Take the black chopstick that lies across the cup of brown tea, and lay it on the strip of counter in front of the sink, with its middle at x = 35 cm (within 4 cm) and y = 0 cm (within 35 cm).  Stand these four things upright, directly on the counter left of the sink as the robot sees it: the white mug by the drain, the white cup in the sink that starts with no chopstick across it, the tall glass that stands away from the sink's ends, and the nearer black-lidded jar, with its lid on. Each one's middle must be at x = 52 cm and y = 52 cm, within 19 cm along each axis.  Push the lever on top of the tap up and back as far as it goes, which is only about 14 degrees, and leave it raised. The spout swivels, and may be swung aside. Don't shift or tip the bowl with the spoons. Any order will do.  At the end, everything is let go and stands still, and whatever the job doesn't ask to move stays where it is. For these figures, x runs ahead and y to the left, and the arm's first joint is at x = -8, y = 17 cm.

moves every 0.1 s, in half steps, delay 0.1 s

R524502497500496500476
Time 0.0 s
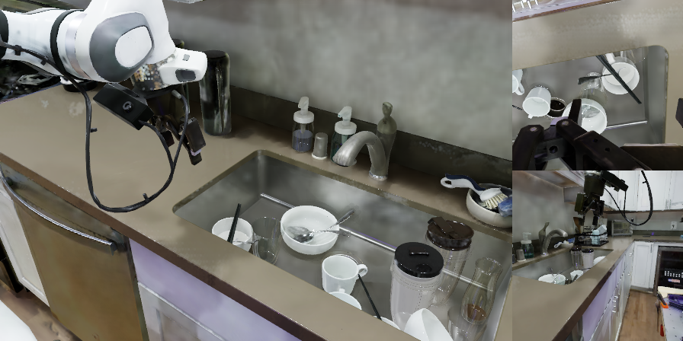C532 R466605431515598515431499572088e400527316

R548504491498492501476
R577506487498488501480
R598508485496488501490
R610508489496486501500
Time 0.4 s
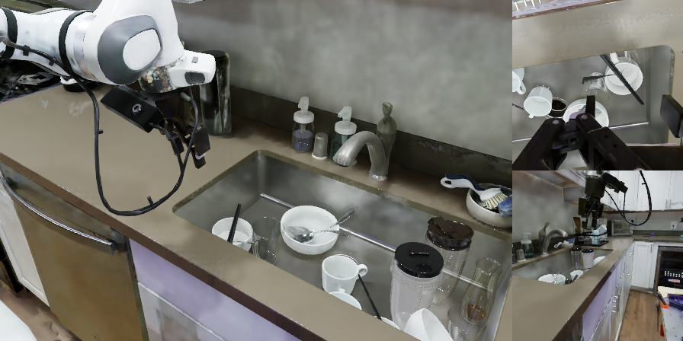C532 R471605429513598515429499570064e401527317

R612506494496488499500
R614506496498488499500
R613506498498488499500
R616506497496484501500
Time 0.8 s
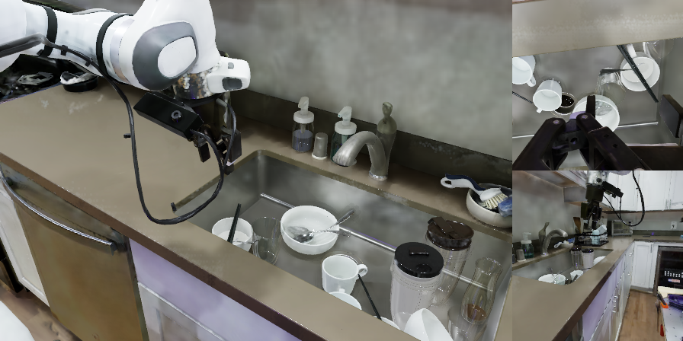C532 R485607426511598514426499567064e406525321

R616504497494478500500
R616504497494474500500
R614506494491474502500
R615506492491474503500
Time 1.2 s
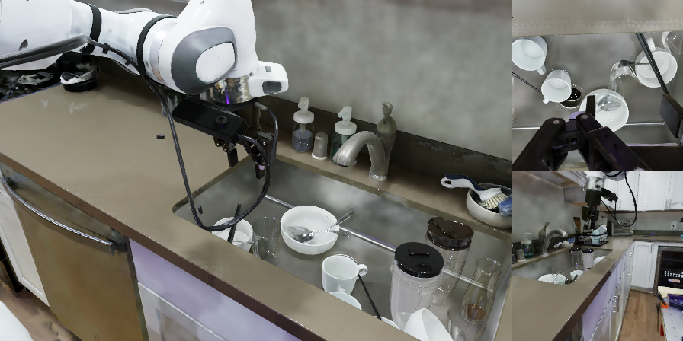C532 R500608424510599514420500560064e413525327

R611506491491476503500
R609504491492478506500
R609504493492478506500
R606504494494480507500
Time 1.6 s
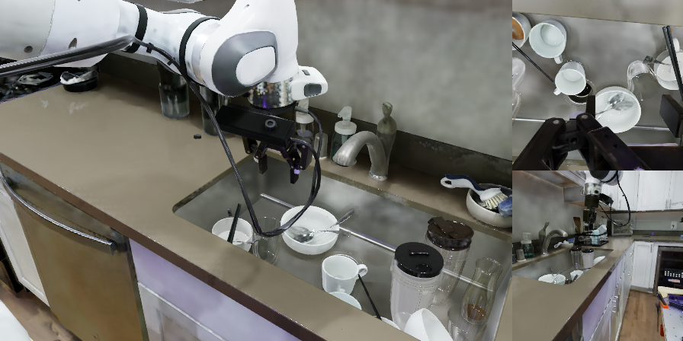C532 R515610421509599511414502551064e421525334

R606504494494480507500
R606506494496480507500
R606506496496480507500
R606506496495478509500
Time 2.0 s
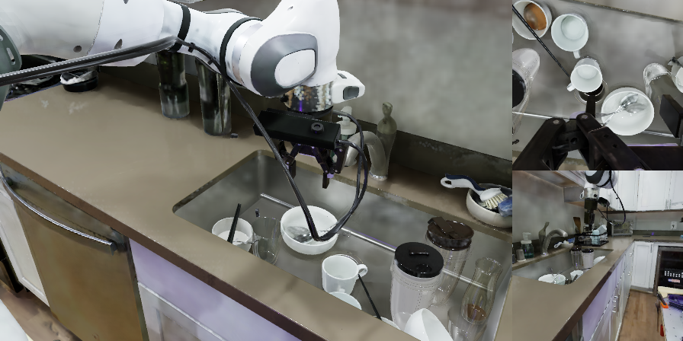C532 R529611418507599509410502543064e429527341

R607506496495478509500
R609508497496478507500
R610510495494476507500
R610512495494476507500
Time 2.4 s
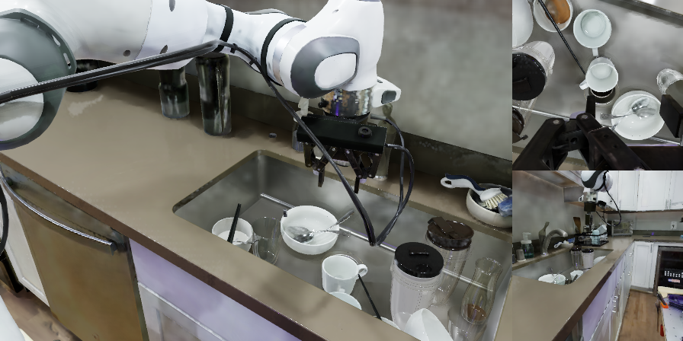C532 R543613416504600507406502534064e439531348

R609512497493474508500
R609516497496478507500
R611518498498482506500
R611520498498484506500
